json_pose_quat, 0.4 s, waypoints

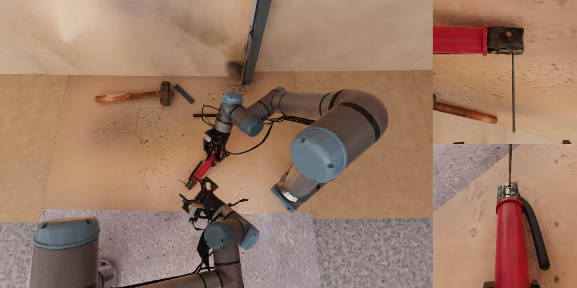R 235 -127 33, -43 51 -74, 90 34 -28, 33. L 160 4 142, 84 37 -40, -44 89 -10, 80. Camera -16 -32 1103, 28 -13 -95, -43 -90 0
{"right": {"position": [0.235, -0.127, 0.033], "rotation": [0.349, -0.571, -0.739, -0.078], "gripper": 0.033}, "left": {"position": [0.160, 0.004, 0.142], "rotation": [0.541, -0.217, 0.808, 0.083], "gripper": 0.080}}

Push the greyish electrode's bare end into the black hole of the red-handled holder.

{"right": {"position": [0.235, -0.127, 0.032], "rotation": [0.342, -0.560, -0.746, -0.110], "gripper": 0.000}, "left": {"position": [0.154, 0.001, 0.149], "rotation": [0.538, -0.218, 0.810, 0.081], "gripper": 0.087}}
